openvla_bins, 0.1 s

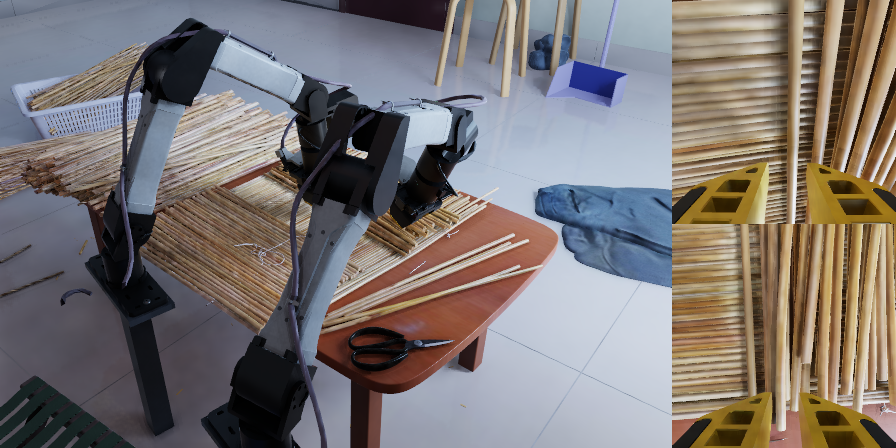R 130 -10 1140, -23 57 79, 77 -39 50, 14. L -25 -47 1267, 12 79 61, 74 -48 48, 20. Camera 671, 0 -85 -53

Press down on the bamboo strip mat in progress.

128 129 129 128 128 128 36 129 129 129 129 129 127 54
